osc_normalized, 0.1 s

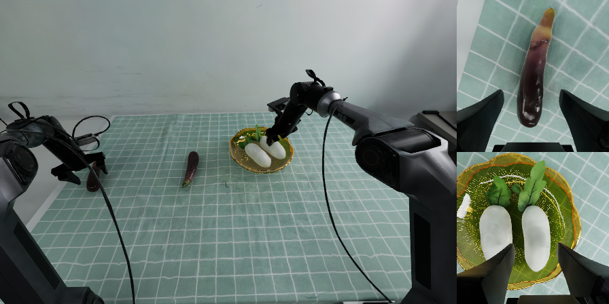R 507 -147 95, 25 14 -96, 54 -84 2, 62. L 395 521 39, 5 1 -100, 49 -87 2, 80. Camera 6 28 539, 70 1 -71, -1 -100 -2

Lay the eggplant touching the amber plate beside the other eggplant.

[-0.013, -0.005, 0.031, 0.003, -0.010, 0.001, -0.21, 0.004, 0.000, -0.010, 0.000, 0.000, 0.000, -0.57]
